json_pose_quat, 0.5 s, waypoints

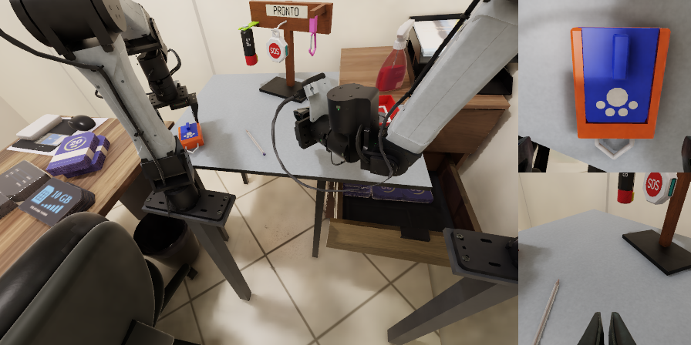R 227 90 117, 74 66 -16, 67 -74 6, 7. L 225 437 70, 2 2 -100, 53 -85 -1, 93. Camera -241 4 438, 62 29 -73, 28 -95 -14
{"right": {"position": [0.227, 0.090, 0.117], "rotation": [0.213, -0.704, -0.293, -0.611], "gripper": 0.007}, "left": {"position": [0.225, 0.437, 0.070], "rotation": [0.009, -0.961, -0.276, -0.012], "gripper": 0.093}}

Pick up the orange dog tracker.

{"left": {"position": [0.224, 0.434, 0.063], "rotation": [0.000, -0.960, -0.280, 0.003], "gripper": 0.092}}
